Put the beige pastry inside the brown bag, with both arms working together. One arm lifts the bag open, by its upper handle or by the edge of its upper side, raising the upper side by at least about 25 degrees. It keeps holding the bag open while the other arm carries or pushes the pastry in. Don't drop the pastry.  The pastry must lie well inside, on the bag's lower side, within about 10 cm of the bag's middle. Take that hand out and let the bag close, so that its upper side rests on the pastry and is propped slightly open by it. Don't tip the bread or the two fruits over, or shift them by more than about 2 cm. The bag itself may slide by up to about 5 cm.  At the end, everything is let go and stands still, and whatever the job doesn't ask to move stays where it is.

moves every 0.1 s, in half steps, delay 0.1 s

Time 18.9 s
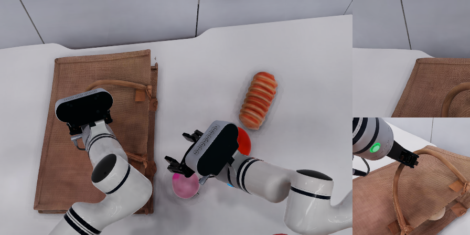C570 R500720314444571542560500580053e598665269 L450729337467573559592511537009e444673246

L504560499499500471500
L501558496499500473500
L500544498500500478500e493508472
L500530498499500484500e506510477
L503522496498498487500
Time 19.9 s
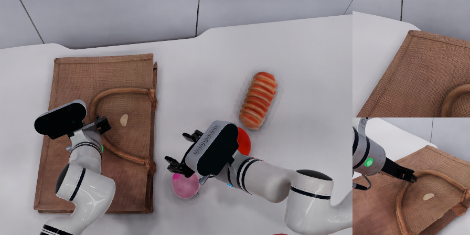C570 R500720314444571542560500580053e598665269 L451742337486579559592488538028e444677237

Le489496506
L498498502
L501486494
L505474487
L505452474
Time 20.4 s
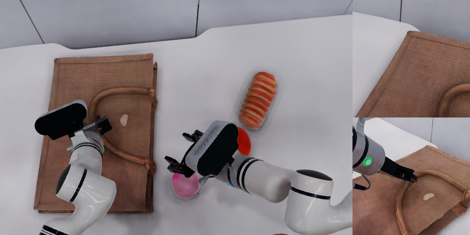C570 R500720314444571542560500580053e598665269 L452740336487579560592487537029e443677237

L505438462
L509432461
L508434459
L509442465
L508452469
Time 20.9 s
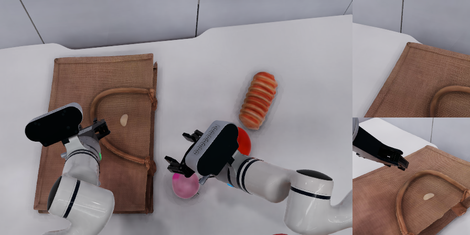C570 R500720314444571542560500580053e598665269 L453724328486579560592487537029e443678233

L505474483
L505494495
L504502499
hold
hold
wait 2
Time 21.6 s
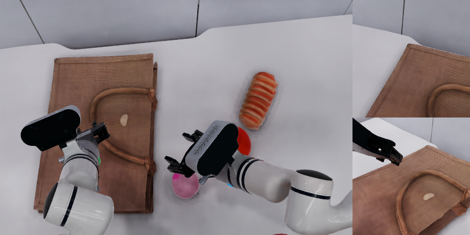C570 R500720314444571542560500580053e598665269 L454719325486579560592487538029e444678233

hold
hold
hold
hold
hold
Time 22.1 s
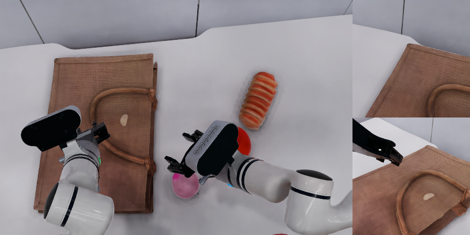C570 R500720314444571542560500580053e598665269 L454719325486579560592487538029e443678233

hold
hold
hold
hold
hold
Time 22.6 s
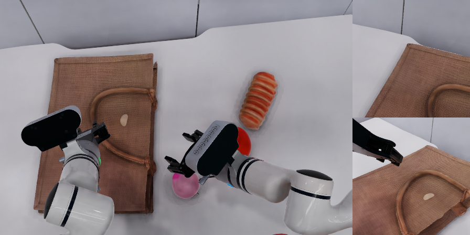C570 R500720314444571542560500580053e598665269 L454719325486579560592487538029e443678233

hold
hold
hold
hold
hold
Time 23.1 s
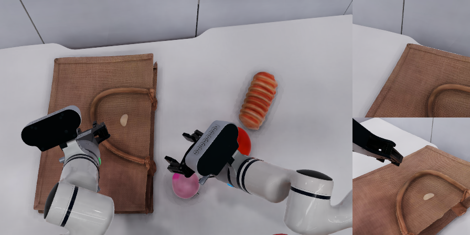C570 R500720314444571542560500580053e598665269 L454719325486579560592487538029e443678233

done
